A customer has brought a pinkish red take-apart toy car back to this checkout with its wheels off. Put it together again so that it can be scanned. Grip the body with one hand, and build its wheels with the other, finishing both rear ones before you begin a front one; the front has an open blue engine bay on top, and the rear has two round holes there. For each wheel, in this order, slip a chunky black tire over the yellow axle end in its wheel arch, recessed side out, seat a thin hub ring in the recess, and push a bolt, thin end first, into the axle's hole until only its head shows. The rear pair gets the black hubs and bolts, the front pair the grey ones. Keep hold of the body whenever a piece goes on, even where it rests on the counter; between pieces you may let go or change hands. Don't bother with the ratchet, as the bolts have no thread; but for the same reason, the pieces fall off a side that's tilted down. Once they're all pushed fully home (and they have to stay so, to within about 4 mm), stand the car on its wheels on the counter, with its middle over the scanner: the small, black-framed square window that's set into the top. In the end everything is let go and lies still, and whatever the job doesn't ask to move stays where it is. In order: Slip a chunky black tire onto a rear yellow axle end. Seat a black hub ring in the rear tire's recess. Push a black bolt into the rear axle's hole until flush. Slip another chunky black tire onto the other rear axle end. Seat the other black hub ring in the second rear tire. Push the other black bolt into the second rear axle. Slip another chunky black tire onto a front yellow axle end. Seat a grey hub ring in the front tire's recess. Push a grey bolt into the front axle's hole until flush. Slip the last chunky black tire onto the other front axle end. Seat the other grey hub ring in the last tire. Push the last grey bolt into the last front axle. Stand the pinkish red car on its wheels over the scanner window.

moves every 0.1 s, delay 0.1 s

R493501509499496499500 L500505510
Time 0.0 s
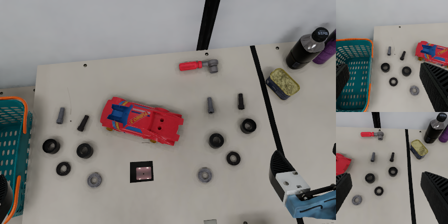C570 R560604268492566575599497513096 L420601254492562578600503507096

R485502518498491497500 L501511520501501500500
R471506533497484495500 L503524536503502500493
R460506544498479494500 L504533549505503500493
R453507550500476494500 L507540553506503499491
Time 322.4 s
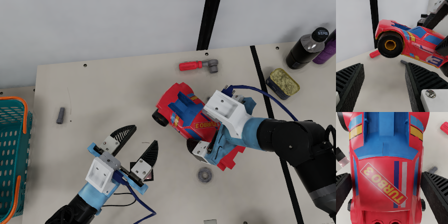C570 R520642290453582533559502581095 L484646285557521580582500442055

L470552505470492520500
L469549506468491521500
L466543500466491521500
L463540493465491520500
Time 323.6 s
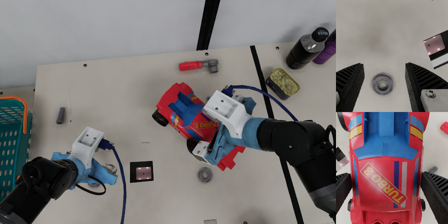C570 R520642290453582533559502581095 L449670266504599514594501466055

L484512471481497506500
L493517483489499503500
L499514492494500501500
L500509494496500500500
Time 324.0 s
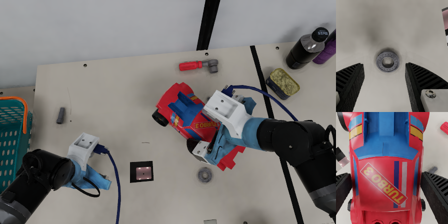C570 R520642290453582533559502581095 L445673260499600501595501468055

L501505496497500500500
L501504496
L501504495
L500504495497500500500
L500503496
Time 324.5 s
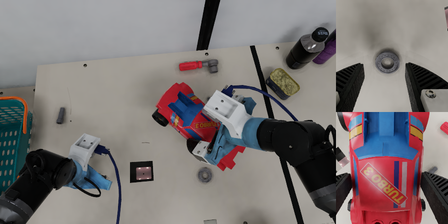C570 R520642290453582533559502581095 L445674260499600500595501469055

L500502497
L500501497
L499500498
hold
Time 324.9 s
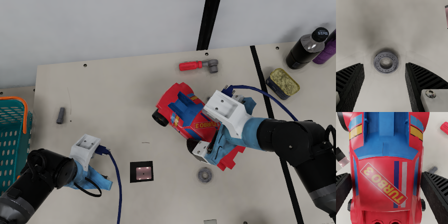C570 R520642290453582533559502581095 L445675260499600499595501469055

L499507498
L500514497499502500500
L500517497
L501516500
L502511502
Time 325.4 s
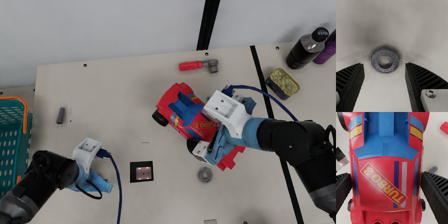C570 R520642290453582533559502581095 L445679258498600496595500467055

L502508503
L502504503
L502502503
L502500503
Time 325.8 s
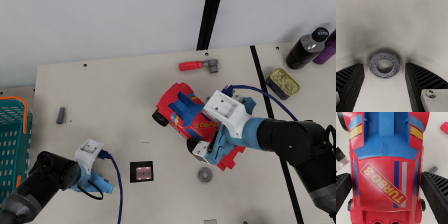C570 R520642290453582533559502581095 L445681258498600496595500467055

L501500503
L501500503
L501500502
hold
hold
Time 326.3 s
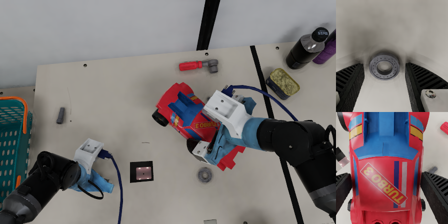C570 R520642290453582533559502581095 L445681258499600497595500467055

hold
hold
L500500500500500500471
L500500500500500500471
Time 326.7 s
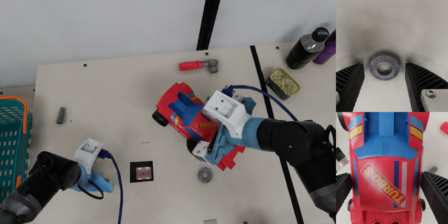C570 R520642290453582533559502581095 L445681258499600497595500467043

L500500500500500500483
L500500500500500500488
L500500500500500500488
L500500500500500500488
L500491500
L500482500
L507473510507502498490
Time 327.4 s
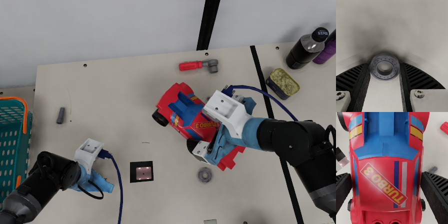C570 R520642290453582533559502581095 L445680258499600497595500467039

L514466519514503495490
L523465529522505492490
L529466534527506490490
L537466540533507487490
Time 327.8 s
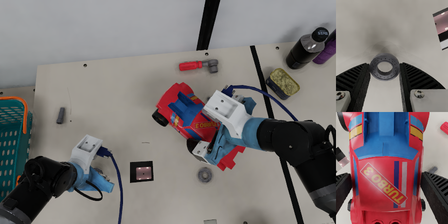C570 R520642290453582533559502581095 L450671265506599515593500463039

L541467540536508485490
L545463535537509483490
L547458532538509481490
L548453526536509480490
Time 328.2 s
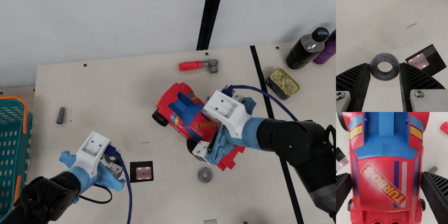C570 R520642290453582533559502581095 L464662276525583549589501454039

L547449522534510479490
L545449517530509481490
L543451514526509482490
L539457513520507486490
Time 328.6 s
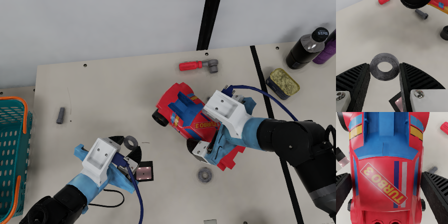C570 R520642290453582533559502581095 L478650282545556570584501445039

L537464513515507488490
L530476513509505493490
L524481514505503495490
L516485510504502497490
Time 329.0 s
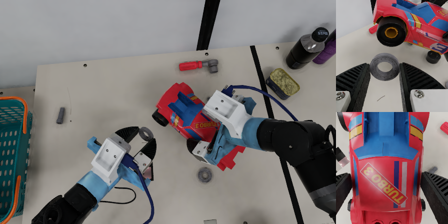C570 R520642290453582533559502581095 L487644286553545572580501440039

L510487507503501497490
L506489504502500498490
L505489503502500498490
L505489503502500498490
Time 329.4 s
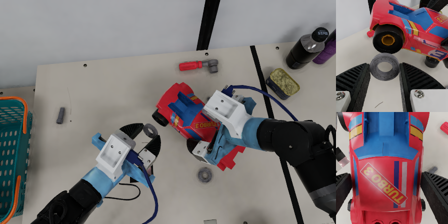C570 R520642290453582533559502581095 L489643287553544572580500440039

L504490503
L503492502
L502495501
L501498500
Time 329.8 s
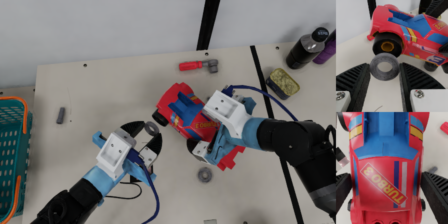C570 R520642290453582533559502581095 L490641287554542573580500440039

hold
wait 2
L502499502499500501490
L504499503498501502490
L505500504497501504490
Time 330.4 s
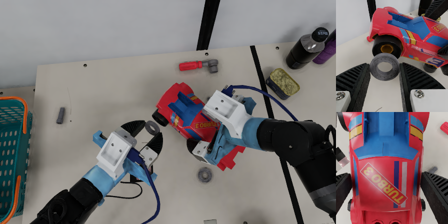C570 R520642290453582533559502581095 L490640288554542573580500440039

L505503503496501505490
L503505503497501504490
L502506502498500503490
L502506502
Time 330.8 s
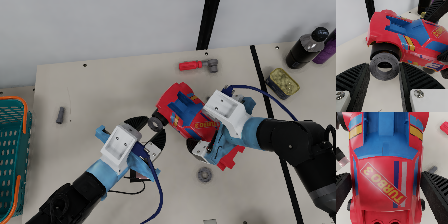C570 R520642290453582533559502581095 L492639289554545571580501439039

L502505502
L501503502
L501502502
L501503501
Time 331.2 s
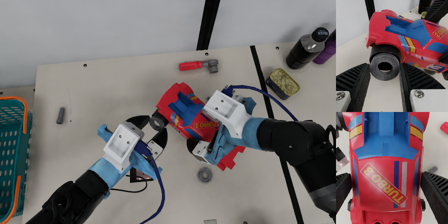C570 R520642290453582533559502581095 L493639290553545571580502440039

L500504500
L500505499
L499504499
L499504499
